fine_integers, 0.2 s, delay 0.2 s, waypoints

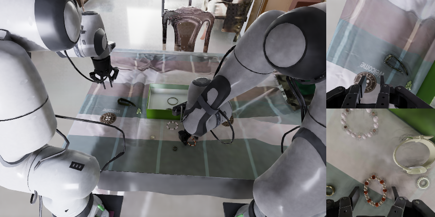R 353 -91 12, 0 -1 -100, 56 -83 0, 62. L 554 330 154, 2 -2 -100, 42 -91 3, 30. Camera -214 24 800, 70 2 -72, 6 -100 2
35320,-9115,1161,29992,9168,-44,6194,55427,33008,15371,30439,6666,255,2977

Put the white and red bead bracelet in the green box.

35332,-9123,1162,30019,9267,13,6241,54129,33712,16585,31033,4824,-63,3012
